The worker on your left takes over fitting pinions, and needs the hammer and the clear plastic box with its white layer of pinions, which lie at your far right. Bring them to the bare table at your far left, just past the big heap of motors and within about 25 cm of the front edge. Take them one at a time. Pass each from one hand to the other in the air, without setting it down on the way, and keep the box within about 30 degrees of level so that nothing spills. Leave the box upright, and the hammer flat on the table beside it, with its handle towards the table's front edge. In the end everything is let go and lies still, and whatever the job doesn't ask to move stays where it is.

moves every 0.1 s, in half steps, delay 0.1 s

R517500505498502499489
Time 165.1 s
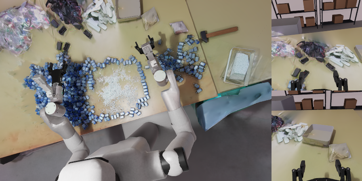C577 R455740333459527587591503541071e512733203 L343709301484525595599503516070e364736172

R534498511498504499489
R557496518496508499475
R570498519494508498481
R575496520494510498488
R576494518494510498495
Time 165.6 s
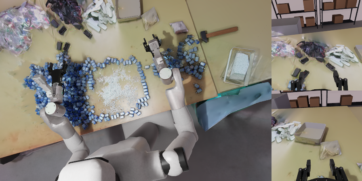C577 R466741335464531588593504537044e514733203 L343709301484525595599503516070e364736172

R576494516494510498500
R579494515496510499500
R553496510498506499500
R554502506496506499500
R565504503492506498500
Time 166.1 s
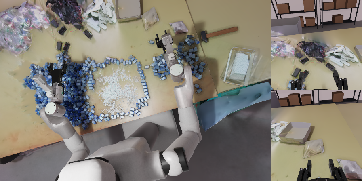C577 R482739339470535589595505530040e519731204 L343709301484525595599503516070e364736172

R581502505492510498500
R557500505496508499500
R556504501496506499500
R565504497494506498500
R583504498493510496500
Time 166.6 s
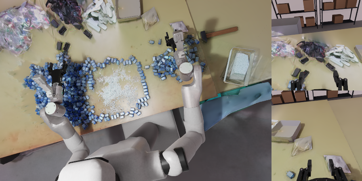C577 R497740339476539589597506524040e523730204 L343709301484525595599503516070e364736172

R559504497494508498500
R557504495496506499500
R565506491494506498500
R582506489492510498500
R556504492496508499500
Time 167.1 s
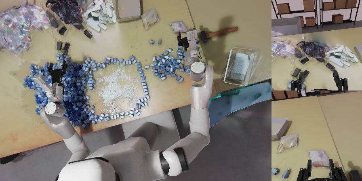C577 R513740338482544588598506517040e528728203 L343709301484525595599503516070e364736172

R555504490496506499500
R564508486494506498500
R581506483494510498500
R556506486494506498500
R554508484494506498500
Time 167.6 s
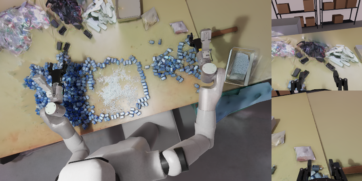C577 R529741335488547587599506511040e532726201 L343709301484525595599503516070e364736172

R563508480494508498500
R577510475494510498500
R552506483496506499500
R553508479494506498500
R561508473494506498500
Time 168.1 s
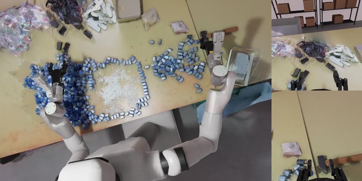C577 R542742331493551586600505505040e536724198 L343709301484525595599503516070e364736172

R575510468494508498500
R551508479496506499500
R552508477494506498500
R558508468494508498500
R573510462494510498500
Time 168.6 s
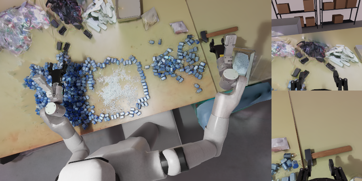C577 R556744325498554584600504499040e540721194 L343709301484525595599503516070e364736172

R549510474496506501500
R549510472494506498500
R555510465494506498500
R566512456494508498500
R546510469496506499500
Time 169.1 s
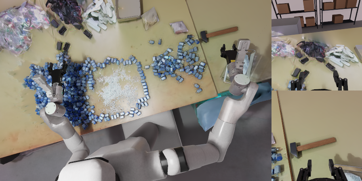C577 R570746317503558581600503493040e543719189 L343709301484525595599503516070e364736172

R544508468496506499500
R552508460494506498500
R565512451494508498500
R545510464496506499500
R543510464494506498500
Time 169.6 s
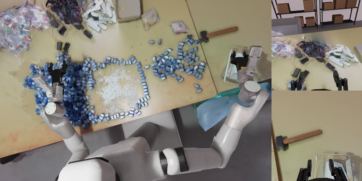C577 R582748308508561579599502488040e545716184 L343709301484525595599503516070e364736172

R549510455494506498500
R560512448494508498500
R541510461496506499500
R535510464496506499500
R535508464496506499500
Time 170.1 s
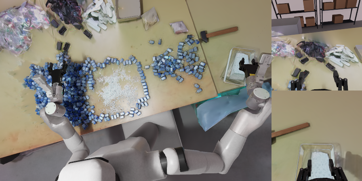C577 R592750299512564576599501483040e546714180 L343709301484525595599503516070e364736172

R537510462496506499500
R529508469
R524508473496504499500
R520506479
R515504483
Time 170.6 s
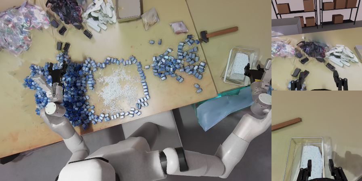C577 R599752292515566574598500480040e547712176 L343709301484525595599503516070e364736172

R514504485498502499500
R514504485
R512504487
R514502487498502499500
R511502489
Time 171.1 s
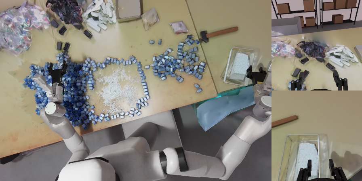C577 R601753289516566573598500479040e547711175 L343709301484525595599503516070e364736172

R506502491
R503500495
hold
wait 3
R501512504
R498522508500502500500
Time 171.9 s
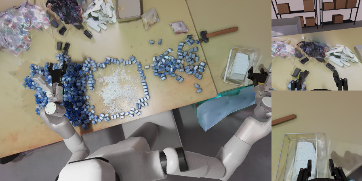C577 R603753288517567573598499478040e547711175 L343709301484525595599503516070e364736172

R496540514
R496546515
R496544514
R499534510
R500528508
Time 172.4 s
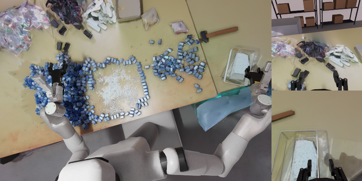C577 R602762290517567572597499477040e546713177 L343709301484525595599503516070e364736172

R500524506
R500518506
R500516506
R500514506
R500512506
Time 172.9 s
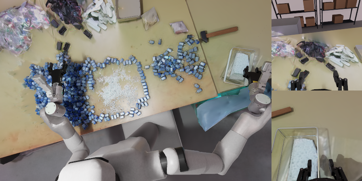C577 R602767291517567572597500477040e546714179 L343709301484525595599503516070e364736172

R501512504
R501510504
R501506504
R501502504
hold
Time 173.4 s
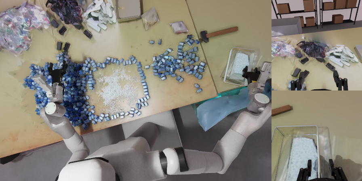C577 R602770291517567572597500477040e545715180 L343709301484525595599503516070e364736172

hold
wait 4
R500500500500502500460
R500500500500502500460
R498500499499500502473
R498500499500500500492
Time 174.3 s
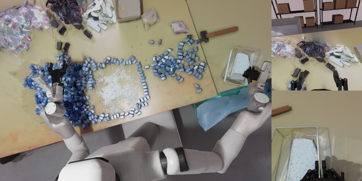C577 R603769292518567572597499476005e545715180 L343709301484525595599503516070e364736172

hold
hold
hold
R501476498
R500450500
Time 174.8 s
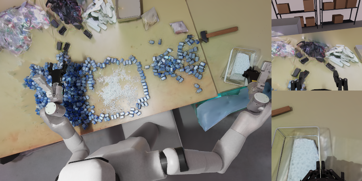C577 R602769292518567572597500476002e545715180 L343709301484525595599503516070e364736172

R501432502
R503428505
R503454505
R501480504
R499494502
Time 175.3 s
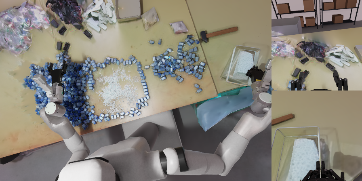C577 R602758292518567572597499476002e547713179 L343709301484525595599503516070e364736172

R499494502
R499494502
R499494504
R499494502
R499496502
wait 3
R489496511502496501498 L505504505498502499493
R477492523502494501498 L510506509496506501493
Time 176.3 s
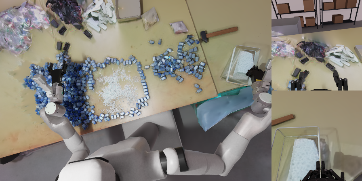C577 R602757292518567572597499477002e547713179 L343709301484525595599502516069e364735173

R459488539500490500498 L518510517493510502478
R447484550500488500498 L521514520491512502482
R446482554500486500498 L523514523491512502488
R447482552500486500498 L523514523491512502490
R445482551500486500498 L525514521489512501492
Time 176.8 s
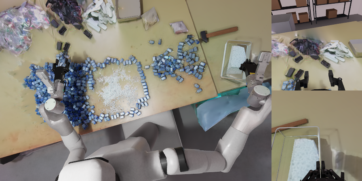C577 R592754301511567573599500486002e548712183 L348713305492531595600504507046e360733176

R441482550502486501498 L525514521489512501495
R460486535502492501498 L515506514496508501500e475486510
R460488533500492500498 L515510512495508503500e473484507
R450486538500490500498 L519516515491512504500
R438482547500486500498 L526516517489514501500
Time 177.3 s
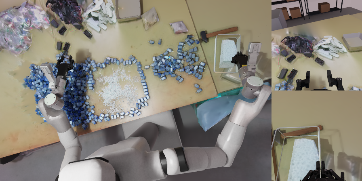C577 R580751311504567574600500495002e549712189 L354716309501538592600505497041e355730180

R458486532500490500498 L513508512493508502500
R457486530502490501498 L515510512493510502500
R445486535502488501498 L523516514491512502500
R431484541500486500498 L525518515489514501500
R452486531500490500498 L518510511492510500500e475478514
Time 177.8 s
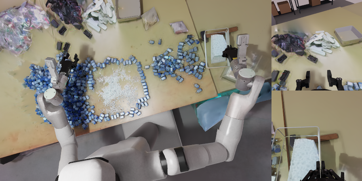C577 R567748319496567574600500505002e550712195 L359720313510545589599505486041e350726184

R455486529502492499498 L514510510491508502500e473476516
R444488531501490498498 L520516512491512504500
R430486535500486500498 L525518513489516503500
R453486527502490501498 L514512510493510502500
R454486525502490501498 L514510508493510502500
